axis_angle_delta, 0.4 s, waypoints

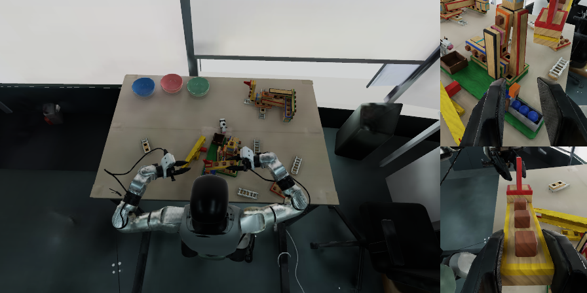R 239 -53 222, -2 97 -26, 100 0 -9, 31. L 233 121 199, 38 -89 -25, -90 -42 11, 27. Camera -180 -18 1139, 48 0 -88, 4 -100 2

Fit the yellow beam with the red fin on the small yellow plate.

right position: 5.0 0.3 5.4; rotation: 0.69 -0.29 -0.66 11.5; gripper: 0.0
left position: 1.2 3.8 -2.5; rotation: 0.22 -0.13 0.97 15.7; gripper: 2.8
